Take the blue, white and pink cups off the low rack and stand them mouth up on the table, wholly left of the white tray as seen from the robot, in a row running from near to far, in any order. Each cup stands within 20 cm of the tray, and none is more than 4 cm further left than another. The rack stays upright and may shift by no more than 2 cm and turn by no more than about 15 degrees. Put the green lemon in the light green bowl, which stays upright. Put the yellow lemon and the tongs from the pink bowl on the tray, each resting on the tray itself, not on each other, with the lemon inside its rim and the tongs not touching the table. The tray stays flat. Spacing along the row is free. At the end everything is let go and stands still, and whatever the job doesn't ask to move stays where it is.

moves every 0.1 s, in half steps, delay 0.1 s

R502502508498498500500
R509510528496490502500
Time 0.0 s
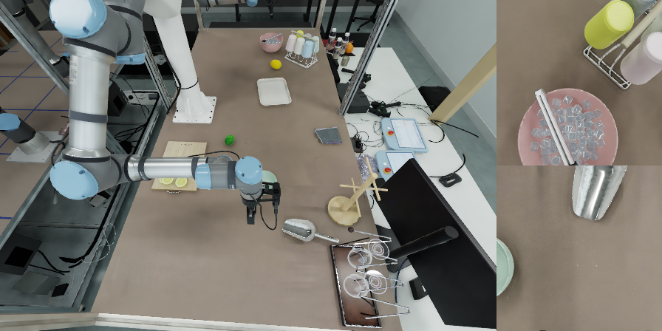C555 R501704335502600502493502400088 L546685729517598500498500400088

R517524562492478506500
R526540603488464508500
R534556651484448510500
R535570697482434510500
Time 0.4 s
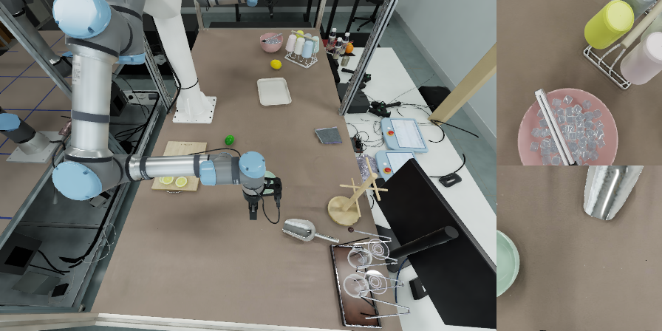C555 R503707344499600498503498400088 L546685729517598500498500400088

R526584743480424510500
R517568700486438508500
R500576730488432506500
R478582759492426504500
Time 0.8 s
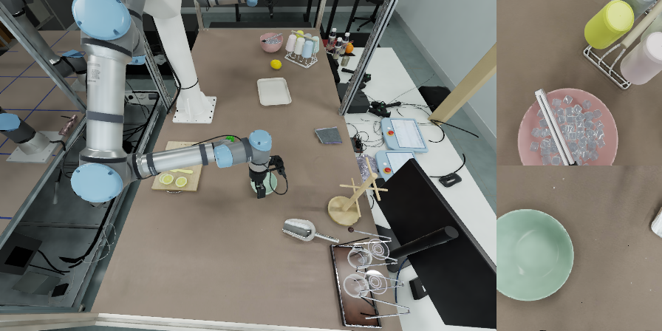C555 R506715366496599491528492404088 L546685729517598500498500400088

R475564711494440504500
R452570747498434502500
R425570772502430502500
R433556722504444502500
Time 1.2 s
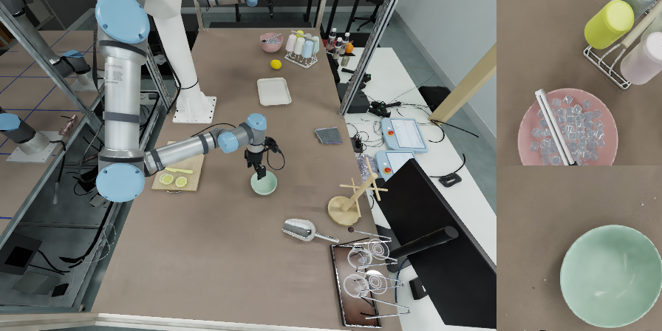C555 R503725398498599486556490418088 L546685729517598500498500400088

R408554746508438502500
R384548755512436502500
R403536704510450502500
R383530713514448502500
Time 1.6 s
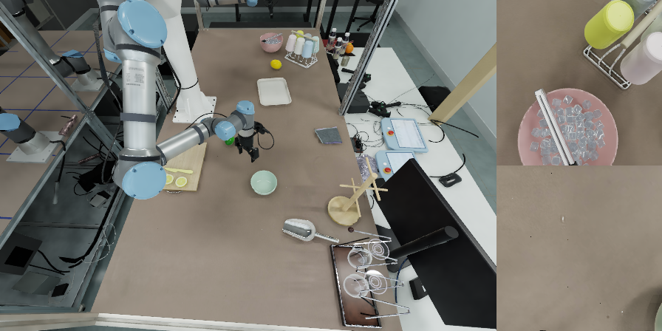C555 R491732427500599489576493435088 L546685729517598500498500400088

R371522705516452502500
R363516699518454502500
R370510677518460504500
R395504637514470502500
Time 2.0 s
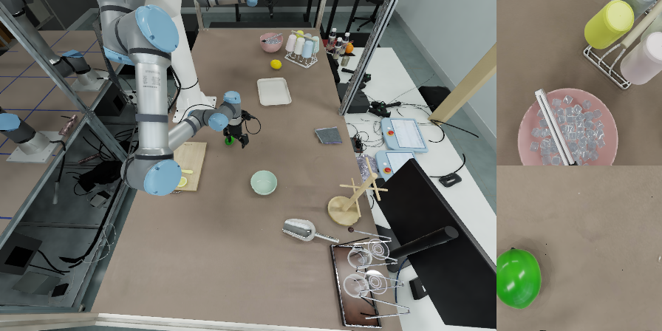C555 R477735451501600496587497451088 L546685729517598500498500400088

R430500590510480502500
R459498553506488502500
R479498529504494500500
R490498514
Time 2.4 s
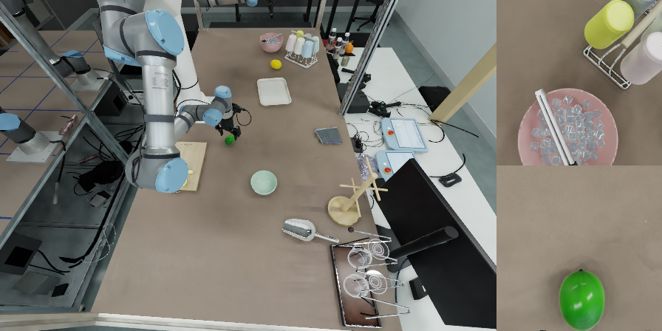C555 R468735461500600499591500458088 L546685729517598500498500400088

R496498508
R498498506
hold
hold
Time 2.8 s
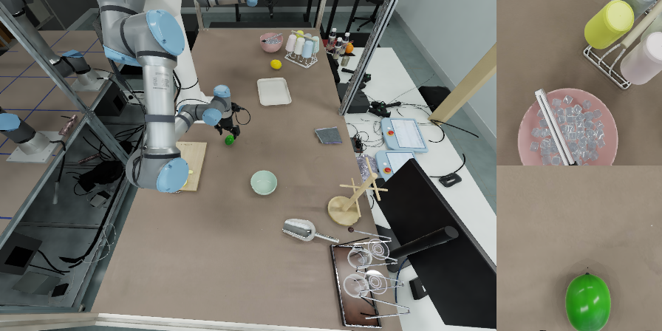C555 R468735462500600500591500458088 L546685729517598500498500400088

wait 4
R502510504500500500494
R502518508500498500494
R504526512500498500494
R504532514
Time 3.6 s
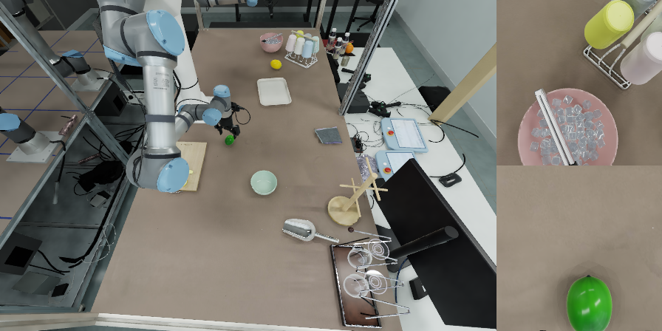C555 R468736463500600500591500459086 L546685729517598500498500400088

R504536514
R504538516
R506538514
R506538514
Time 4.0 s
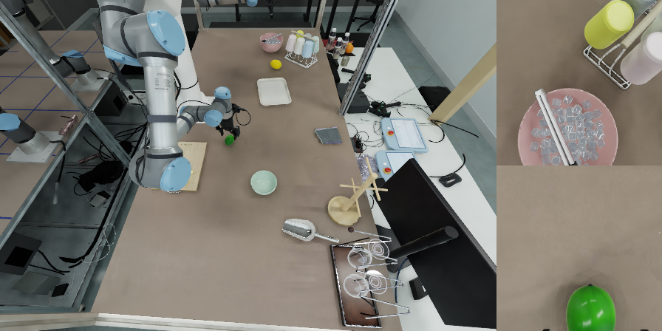C555 R468740465500600500591500459081 L546685729517598500498500400088

R506540512
R504540510
R504536508
R502532504
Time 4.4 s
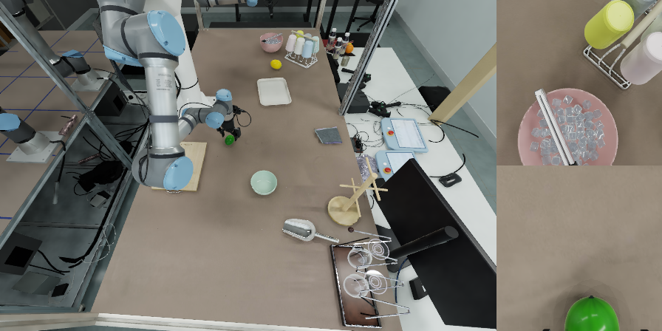C555 R469744466500600500591500459081 L546685729517598500498500400088

R502524502
R500518500
R500512500500500500460
R500508500500500500460
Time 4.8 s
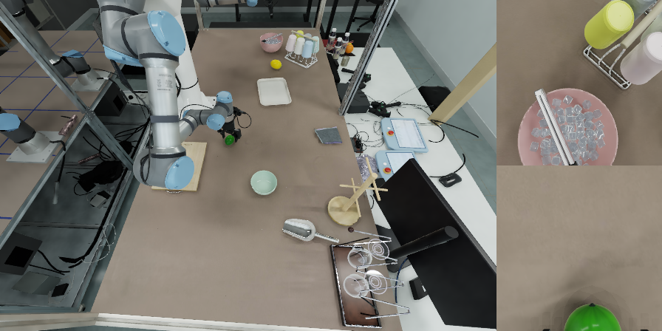C555 R469747467500600500591500459081 L546685729517598500498500400088

R500506500500500500460
R500504498
R500504498500500500460
R500504498500500500460
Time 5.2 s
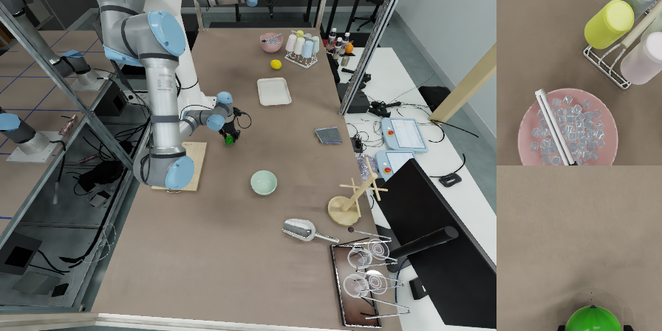C555 R469748467500600501591500459053 L546685729517598500498500400088

R500492498498500500460
R500480498498500502460
R500468498498500502460
R500456498
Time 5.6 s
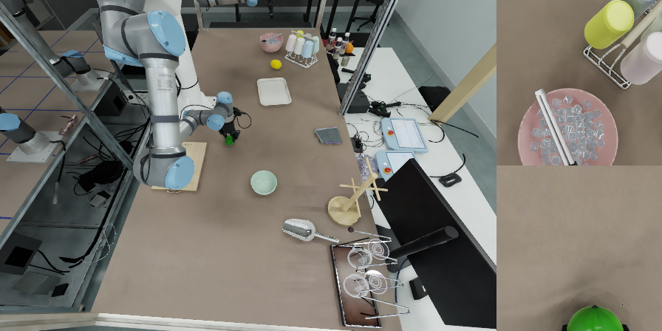C555 R469747467500600500591500459049 L546685729517598500498500400088

R502452498
R500450498
R502452494
R504452490
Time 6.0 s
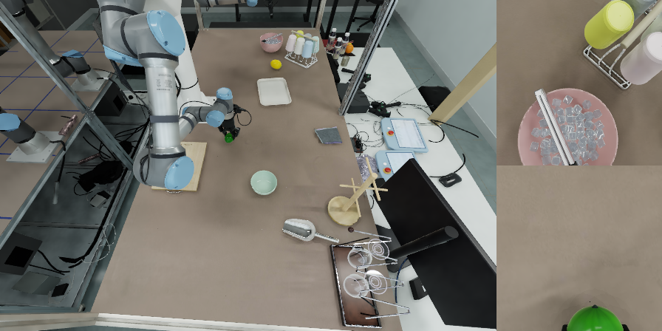C555 R469741467500600500591500459049 L546685729517598500498500400088

R506452486
R508452484
R510452482
R510452482
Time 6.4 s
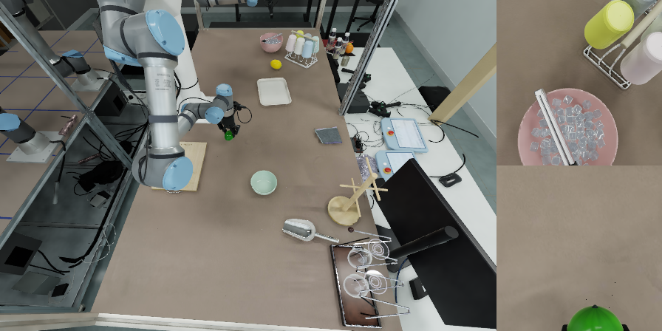C555 R470735466500600500591500459049 L546685729517598500498500400088

R510452482
R508452482
R508454482
R508454482
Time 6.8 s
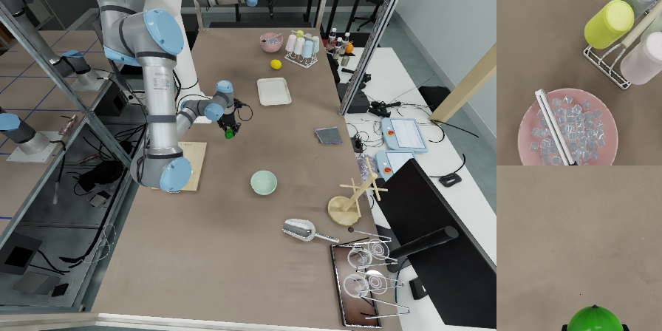C555 R471730464500600500591500459049 L546685729517598500498500400088

R506464486
R504476488
R502486492
R502492494
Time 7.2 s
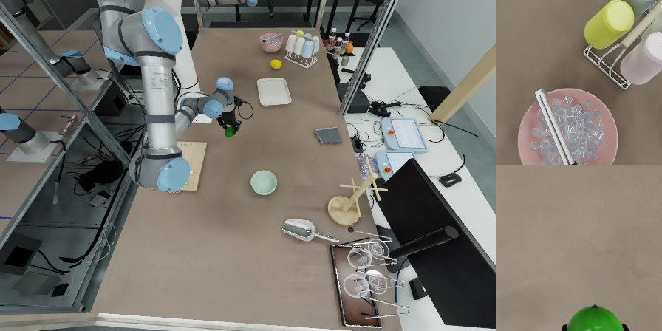C555 R472726463500600500591500459049 L546685729517598500498500400088

R502496496
R500498496
hold
hold
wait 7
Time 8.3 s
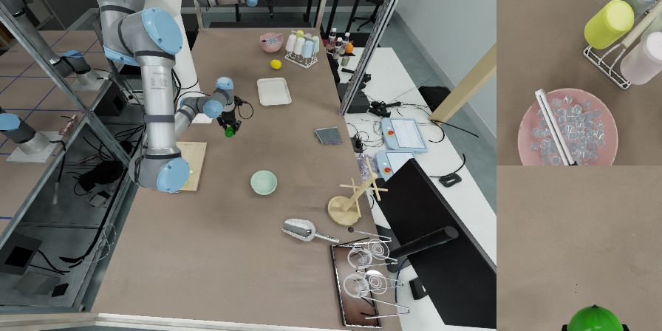C555 R472725462499600500591500459049 L546685729517598500498500400087

R516504488
R553512451496498498490
R603522391494498498490
R658528324492496500490
R636522343492498500490
R663516292494498502490
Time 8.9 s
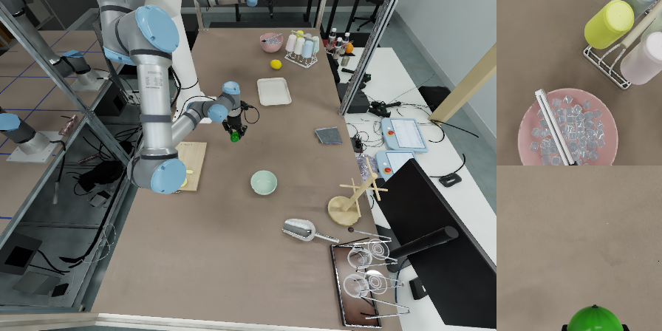C555 R485728449500600497592499460049 L546685729517598500498500400087

R672504248
R639500291
R640486257504502500490
R596486320
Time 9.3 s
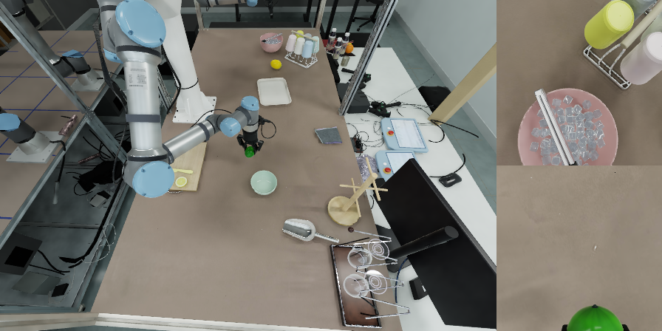C555 R504728422499600495592499461049 L546685729517598500498500400087

R593476300508502500490
R581472302508502498490
R566474326508502498490
R545480373506502498490
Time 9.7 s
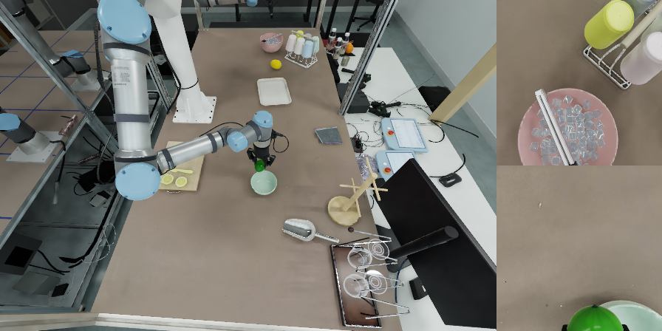C555 R515726399499600498592500460049 L546685729517598500498500400087

R526486421
R513494458
R508498480
R504500490
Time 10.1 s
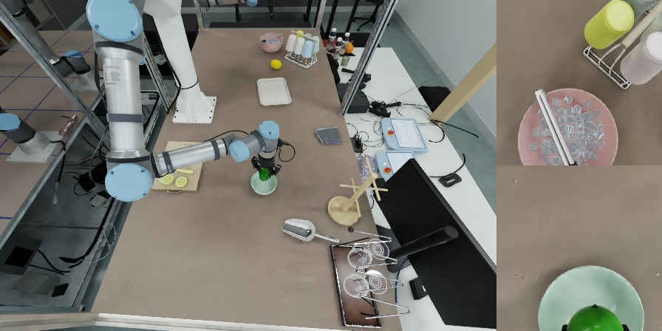C555 R518724389500600500591500459049 L546685729517598500498500400087

R502500496
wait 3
R500512500
R500524500
R500534500
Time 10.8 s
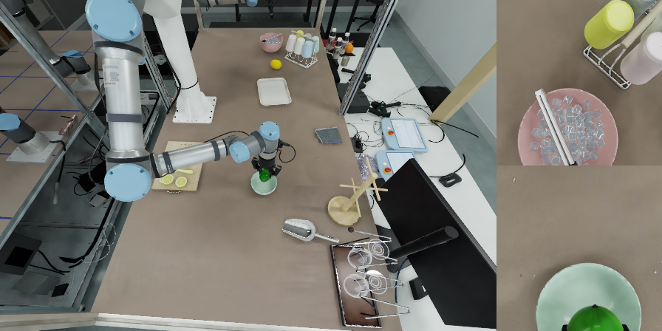C555 R518724389500600500591500459049 L546685729517598500498500400087

R498542502
R498546502
R498548502
R498550502
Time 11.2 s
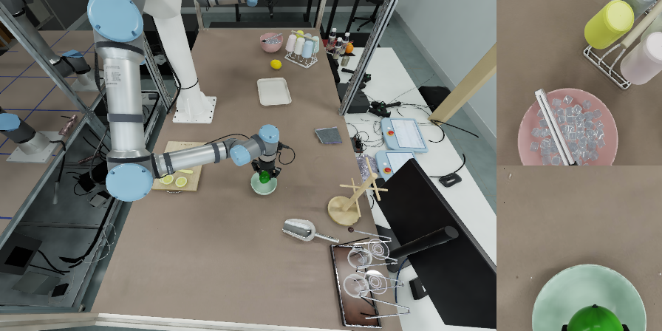C555 R518728389500600500591500459049 L546685729517598500498500400087

R498550500
R500550500
R500548502
R502548502
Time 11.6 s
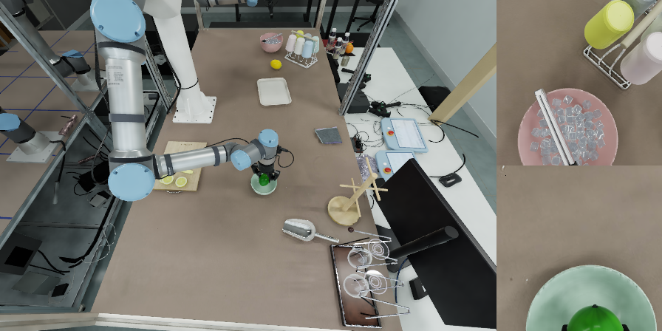C555 R518735389500600500591500459049 L546685729517598500498500400087

R502548504
R502548504
R500548504
R500542502
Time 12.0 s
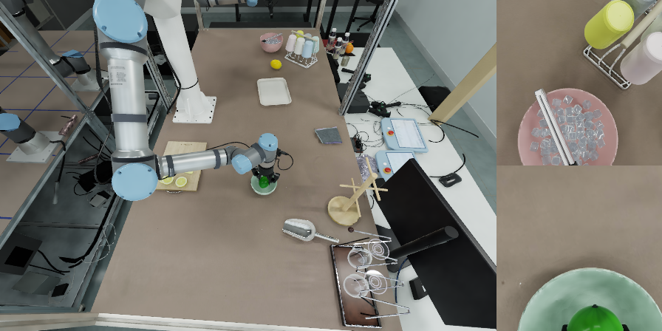C555 R518741389500600500591500459049 L546685729517598500498500400087

R500536502
R502526502
R502520502
R502512504500500500514
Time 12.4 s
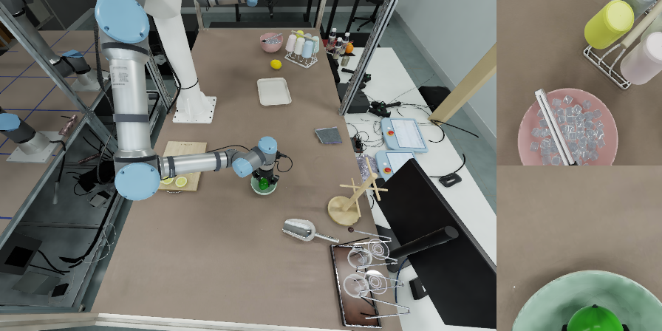C555 R517744389500600500591500459049 L546685729517598500498500400087

R502508504500500500514
R502506504500500500514
R502504502500500500514
R502490502500500500514
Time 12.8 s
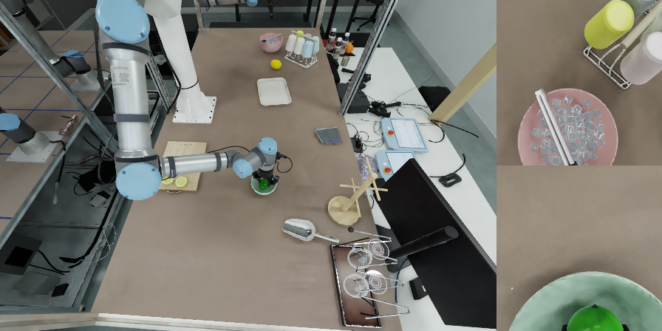C555 R518745389500600500591500459063 L546685729517598500498500400087

R502478502
R502466502
R502458502
R500454500
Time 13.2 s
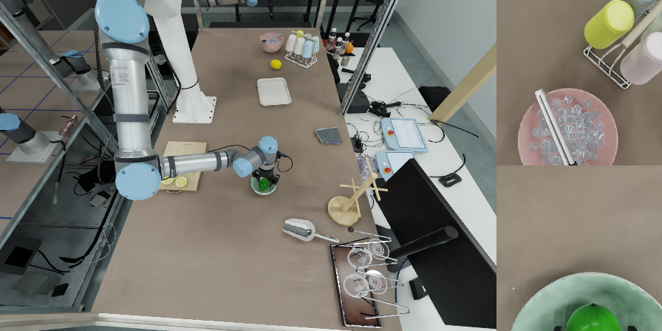C555 R518743389500600500591500459063 L546685729517598500498500400087

R500452502
R500450502500500500525
R500450502500500500525
R500450500500500500525
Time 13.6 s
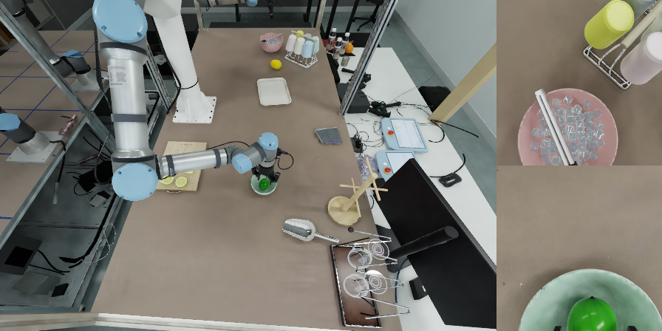C555 R518737389500600500591500459063 L546685729517598500498500400087

R500452500500500500525
R500452500500500500515
R500452500
R500450500
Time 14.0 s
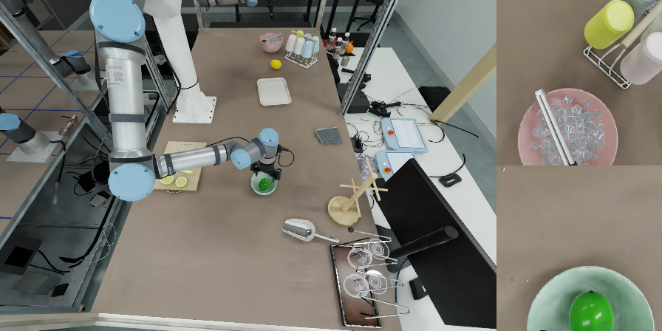C555 R518731389500600500591500459087 L546685729517598500498500400087

R498450500
R498462500
R500474500
R500486502
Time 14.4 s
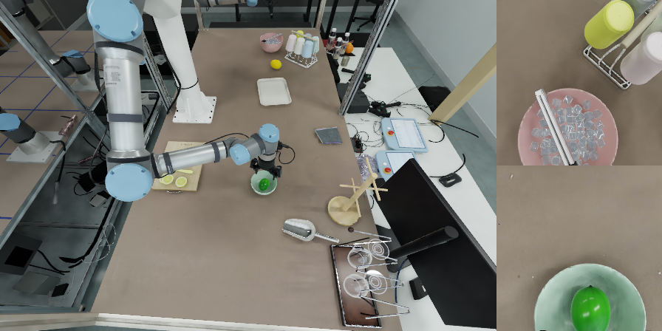C555 R518726389500600500591500459087 L546685729517598500498500400087

R500492502
hold
hold
hold
